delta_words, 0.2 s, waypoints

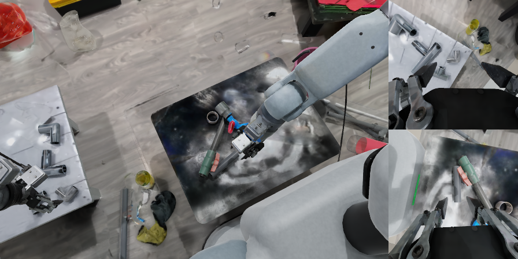R 146 859 196, -26 94 -23, -66 0 75, 48. L -428 792 64, 11 98 14, 80 0 -60, 99. Camera 1215, 0 95 31, 100 0 0

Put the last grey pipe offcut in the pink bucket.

R left 8 down 22 near 4 cw 1 open 1 L left 1 up 1 away 1 open 1
